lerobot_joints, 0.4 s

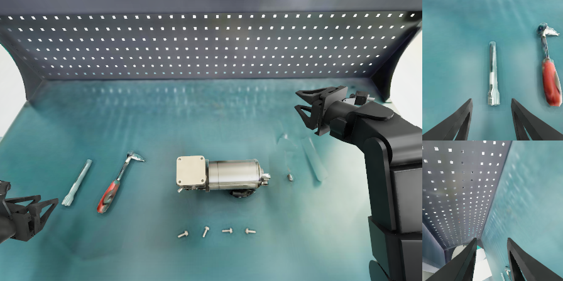R joints -6 19 0 -120 -101 -57 26, 549 -205 213, 80 43 -42, -37 -20 -91, 38. L joints -1 -87 -71 106 79 16 25, 330 457 82, 71 -12 -69, -18 -98 -1, 48. Torso joints 12. Base. Camera 217 26 578, 51 0 -86, -1 -100 0
{"right_j1.pos": -5.9, "right_j2.pos": 19.5, "right_j3.pos": 0.0, "right_j4.pos": -119.6, "right_j5.pos": -100.8, "right_j6.pos": -56.9, "right_j7.pos": 26.0, "right_grip.pos": 38, "left_j1.pos": -1.2, "left_j2.pos": -87.5, "left_j3.pos": -70.8, "left_j4.pos": 106.1, "left_j5.pos": 78.9, "left_j6.pos": 15.7, "left_j7.pos": 24.9, "left_grip.pos": 48, "t1.pos": 12.2, "forward.pos": 0.0, "left.pos": 0.0, "turn_left.pos": 0.0}

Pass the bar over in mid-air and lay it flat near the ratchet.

{"right_j1.pos": -5.9, "right_j2.pos": 19.5, "right_j3.pos": 0.0, "right_j4.pos": -119.6, "right_j5.pos": -100.8, "right_j6.pos": -56.9, "right_j7.pos": 26.0, "right_grip.pos": 40, "left_j1.pos": -1.3, "left_j2.pos": -87.7, "left_j3.pos": -71.0, "left_j4.pos": 106.8, "left_j5.pos": 79.3, "left_j6.pos": 15.8, "left_j7.pos": 24.9, "left_grip.pos": 48, "t1.pos": 12.2, "forward.pos": 0.0, "left.pos": 0.0, "turn_left.pos": 0.0}
